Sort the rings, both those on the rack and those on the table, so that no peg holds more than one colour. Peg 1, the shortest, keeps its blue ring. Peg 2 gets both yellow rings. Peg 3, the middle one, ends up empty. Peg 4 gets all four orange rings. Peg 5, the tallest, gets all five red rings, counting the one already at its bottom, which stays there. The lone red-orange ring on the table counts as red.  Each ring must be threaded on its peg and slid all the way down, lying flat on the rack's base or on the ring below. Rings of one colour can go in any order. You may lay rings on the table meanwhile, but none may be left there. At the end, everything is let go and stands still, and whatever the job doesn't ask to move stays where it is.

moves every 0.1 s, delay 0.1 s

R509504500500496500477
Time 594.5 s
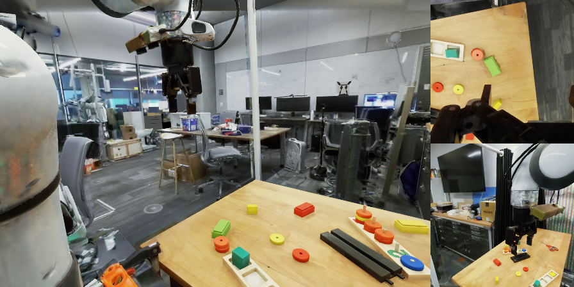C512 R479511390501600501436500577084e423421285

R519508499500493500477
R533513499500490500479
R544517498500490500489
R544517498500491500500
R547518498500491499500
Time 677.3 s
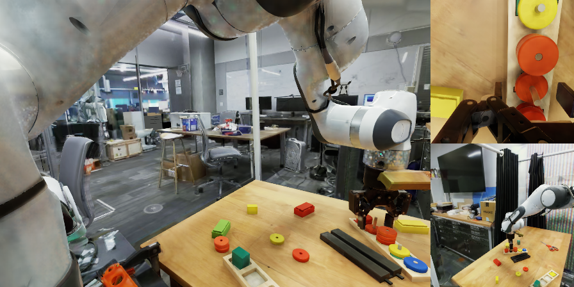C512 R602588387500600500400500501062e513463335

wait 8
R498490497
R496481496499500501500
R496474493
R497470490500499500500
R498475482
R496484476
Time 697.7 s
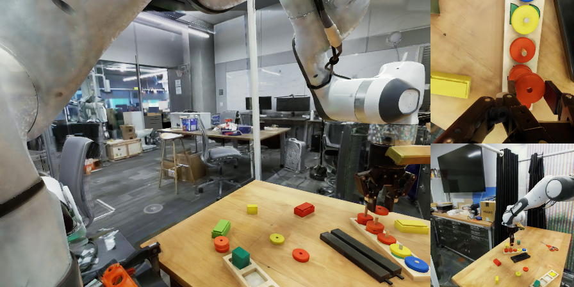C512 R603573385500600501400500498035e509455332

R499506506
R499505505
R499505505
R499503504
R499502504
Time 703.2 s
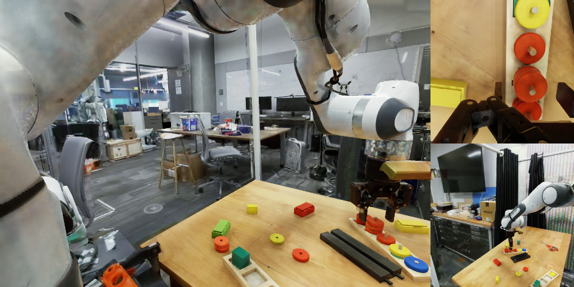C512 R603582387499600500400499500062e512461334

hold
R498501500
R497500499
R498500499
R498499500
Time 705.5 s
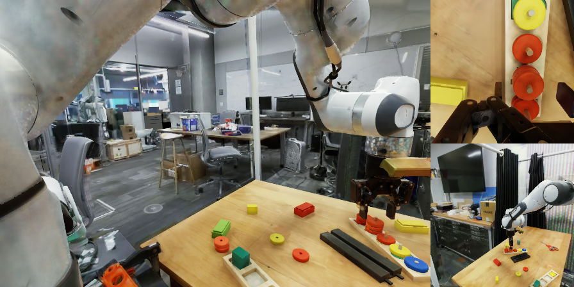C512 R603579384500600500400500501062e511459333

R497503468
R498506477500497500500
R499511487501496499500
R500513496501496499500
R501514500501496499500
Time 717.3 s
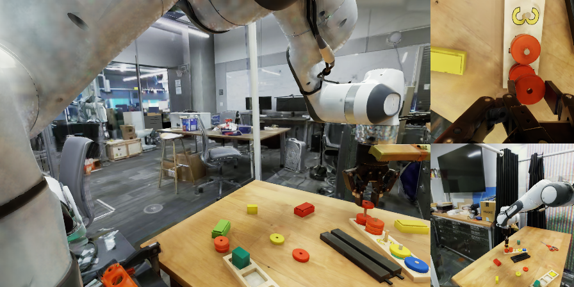C512 R602575396500600499400500498035e510461337

R502503501
R502503501
R502503501
R502503501
R502503501
R502503501
R502503501
R502503501
R502503501
R504503501
R505503501
R505503501
R504502501
R502500501
R500496501
R500495501
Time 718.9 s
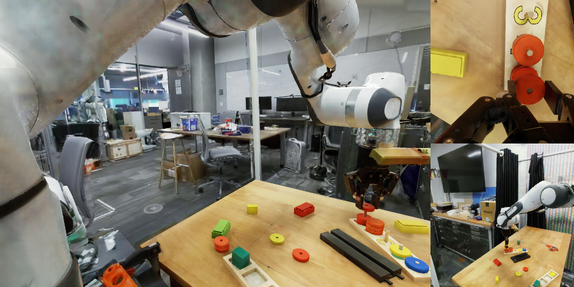C512 R602577396499600499400499498035e511462337

R500495501
R500495500
R500495500
R500495500
R500495500
R499495500
R499496500
R498497499
R498497499
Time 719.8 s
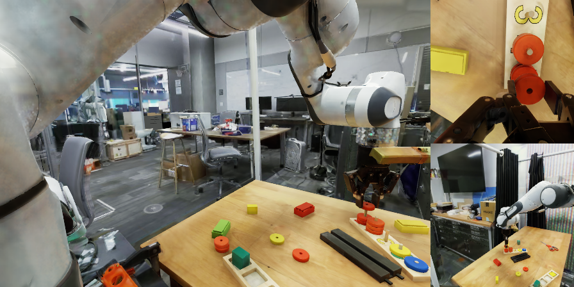C512 R603576396500600500400500498035e511462337

R498498498
R497498498
R497499498
R497500498
R497500498
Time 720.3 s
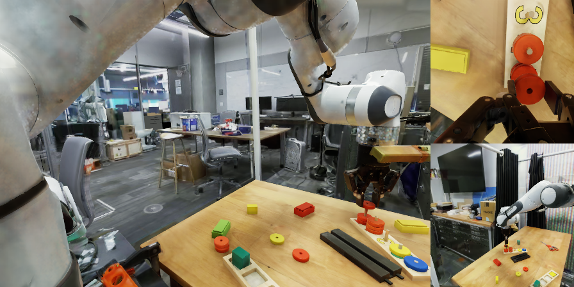C512 R603576396500600500400500498035e511462337

R497500498
R497500498
R497500498
R498500498
R498500499
hold
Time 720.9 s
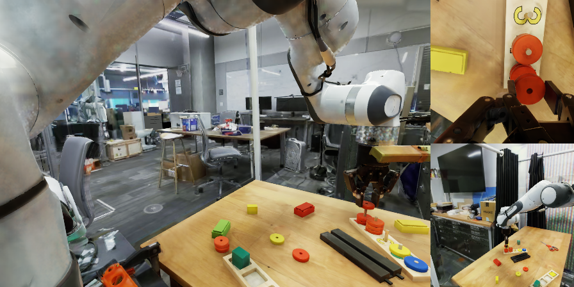C512 R602576396500600500400500498035e511462337

R503508501501500499490
R506514503
R508518505501500498490
R509521506502500497490
R510522507502500497490
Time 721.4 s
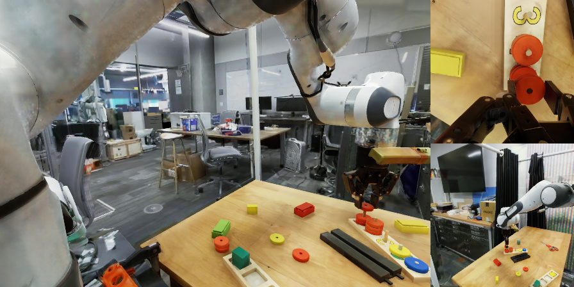C512 R602578396499600499400499498035e511462337

R510521507502500497490
R510517506
R509513506
R508511505501500498490
R506507504500500499526
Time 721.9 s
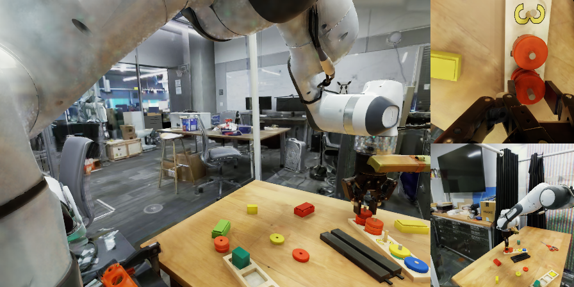C512 R601581396499600500400499498035e512464337

R504504503500500499526
R504504503500500499526
R504504503500500499520
R504504503500500499512
R504504503
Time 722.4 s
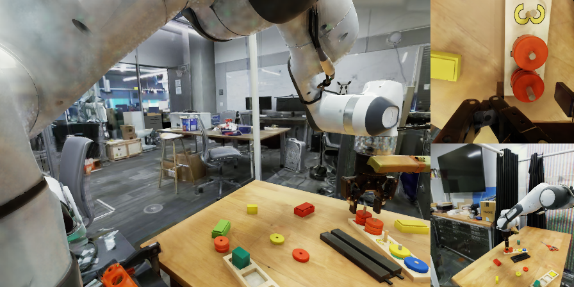C512 R601581396499600500400499498062e512464338

R504504503
R504504502
R504504502
R504503503
R505502503
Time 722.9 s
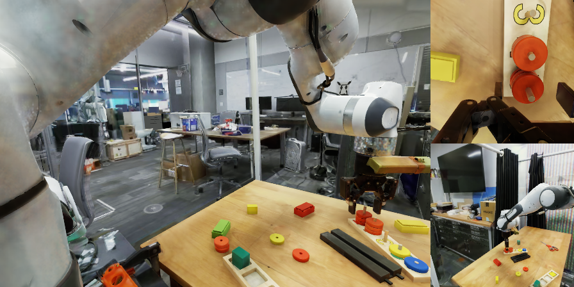C512 R601582396499600500400499498062e512464338

R505501503
R504500502
R503500500
hold
hold
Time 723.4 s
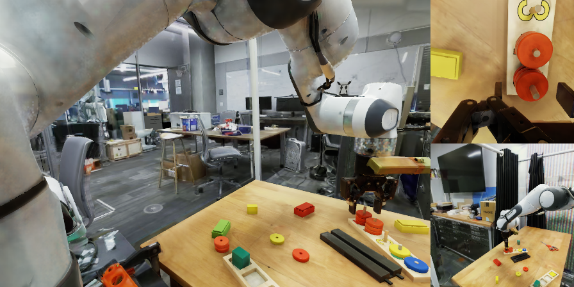C512 R602583397500600500400500498062e512465338

hold
R498489498
R496478497499500501500
R493470496
R488463495
R474464492
R459468490
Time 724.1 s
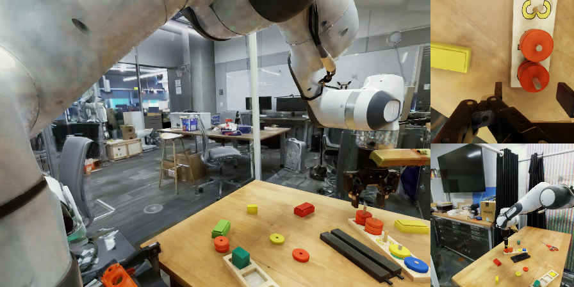C512 R604575397502600501400502497062e510461337

R445478486
R436485484
R436489483
R434492482
R434492481500502500500
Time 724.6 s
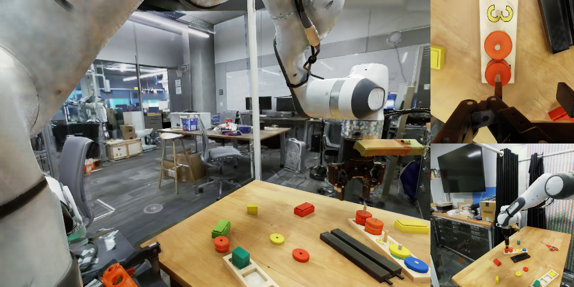C512 R589572395500600500400500496062e504450335

R435492481
R435491481
R435491480
R436490481
R436490480
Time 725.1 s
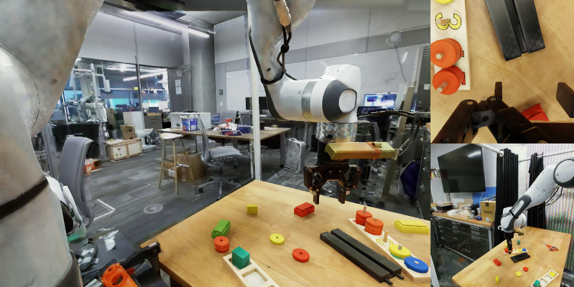C512 R571572392500600500400500496062e495439332

R436490480
R438490480
R438491481
R438491481
R439491481
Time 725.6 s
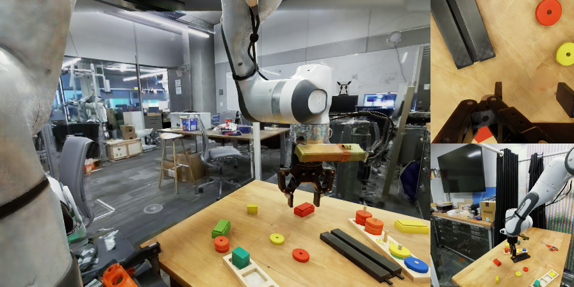C512 R552572388500600499400500496062e486431328

R439490481
R440490481
R441490482
R441490482
R440491482501502500500
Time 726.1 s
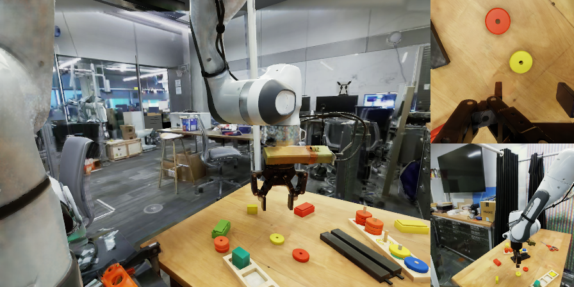C512 R534572384500600499400500495062e476425325

R441491482
R442492482
R443494481501503499500
R445495481501503499500
R450500482501503499500
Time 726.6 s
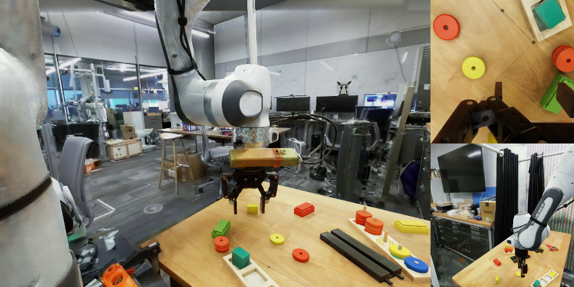C512 R515572380499600499400499494062e467421322

R458503483501503499500
R466505485501503499500
R475503487501503499500
R482505489501504499500
R487505491501504500500
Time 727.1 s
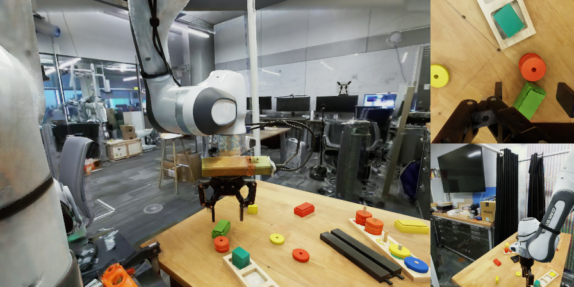C512 R504576377500600500400500494062e463420321

R490506492500503500500
R491508493
R491508494
R493509494
R494510494
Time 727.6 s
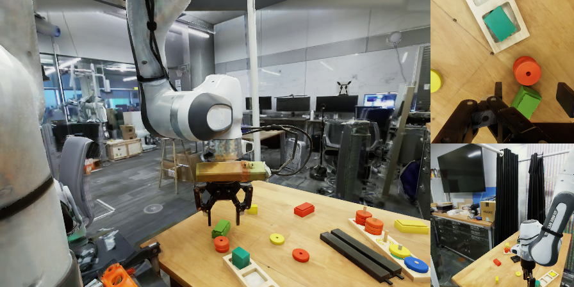C512 R503578376500600500400500495062e464421322

R495510494
R496508493
R497505493
R498502493
R498501494
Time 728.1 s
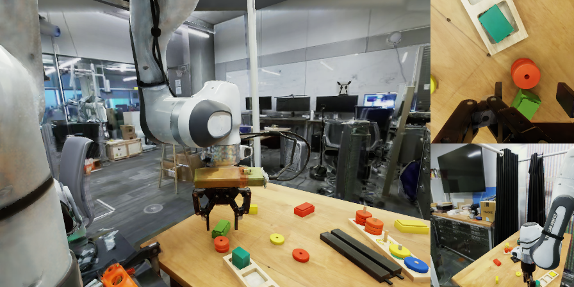C512 R502580376499600500400499495062e466422324

R499500494
R498500494
R498500495
R498499497
R499498498
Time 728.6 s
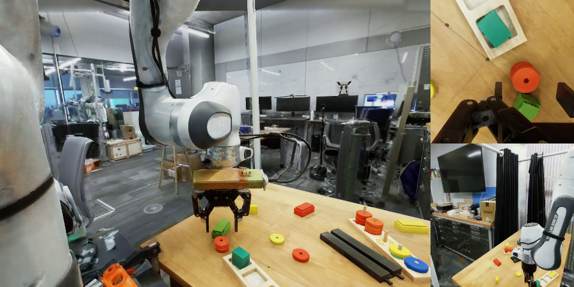C512 R502581375499600500400499497062e467422324

R500498499
R501497500
R501497500
R501497500
hold
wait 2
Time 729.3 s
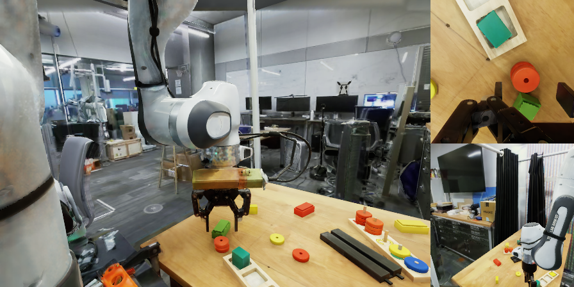C512 R502580375500600500400500497062e466421324

hold
R499507499
R499512500
R499513500
R499516502
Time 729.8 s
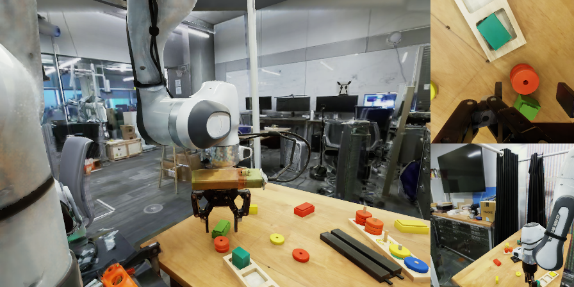C512 R502581374501600499400501497062e466422324

R500518503
R500518504
R500518504
R501517505
R502516505
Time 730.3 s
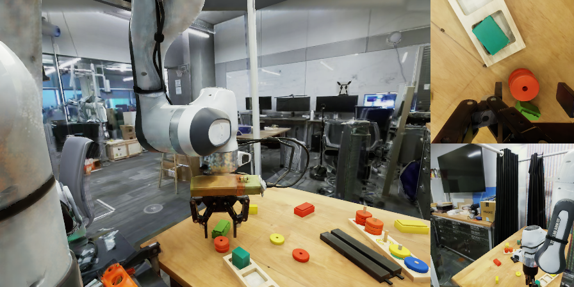C512 R501584374501600499400501496062e469423326

R503515506
R503512506
R504510506
R504509507
R504508507
